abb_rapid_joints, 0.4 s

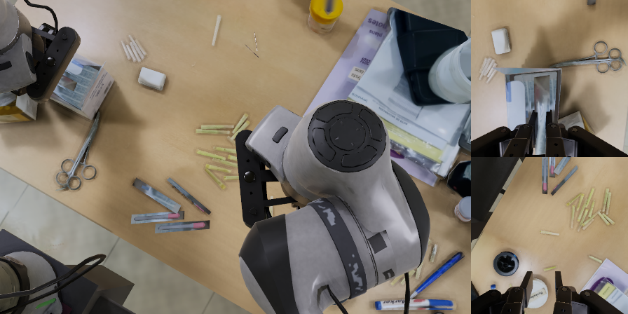R joints -90 28 127 -136 -24 116 -74, 382 -68 290, -1 1 -100, 83 56 0, 30. L joints -15 -22 36 -157 18 141 93, 376 421 181, 6 -1 -100, -100 -2 -6, 12. Camera 240 -39 1095, 18 10 -98, 48 -87 0
T_ROB_R: MoveAbsJ [-90.4,28.2,126.7,-135.8,-24.2,115.8,-73.8], vmax, fine, tool0;
T_ROB_R: g_MoveTo 30.1;
T_ROB_L: MoveAbsJ [-15.2,-21.9,35.6,-157.5,17.6,141.0,93.2], vmax, fine, tool0;
T_ROB_L: g_MoveTo 12.5;

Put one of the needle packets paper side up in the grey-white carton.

T_ROB_R: MoveAbsJ [-90.4,27.5,127.0,-135.2,-24.4,115.4,-73.4], vmax, fine, tool0;
T_ROB_R: g_MoveTo 30.5;
T_ROB_L: MoveAbsJ [-18.2,-13.7,37.8,-153.1,13.6,141.6,96.9], vmax, fine, tool0;
T_ROB_L: g_MoveTo 0.0;
